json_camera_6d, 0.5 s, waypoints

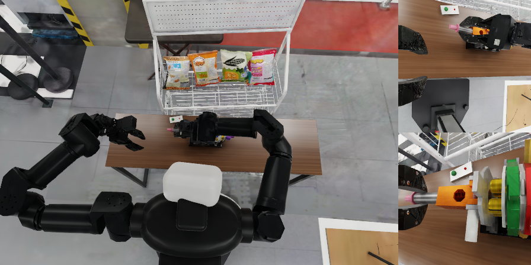R -125 -12 1273, -46 4 89, -8 99 -9, 19. L -257 48 1100, 47 33 82, -4 93 -36, 38. Camera 1327, -1 -35 -94
{"right": {"position": [-0.125, -0.012, 1.273], "rotation": [0.882, 0.116, 0.456, -0.085, 0.992, -0.089], "gripper": 0.019}, "left": {"position": [-0.257, 0.048, 1.100], "rotation": [0.881, -0.137, -0.453, -0.040, 0.932, -0.360], "gripper": 0.038}}

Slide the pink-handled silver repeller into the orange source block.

{"right": {"position": [-0.110, -0.010, 1.275], "rotation": [0.883, 0.113, 0.456, -0.082, 0.993, -0.087], "gripper": 0.000}, "left": {"position": [-0.257, 0.048, 1.100], "rotation": [0.880, -0.138, -0.454, -0.040, 0.932, -0.360], "gripper": 0.038}}
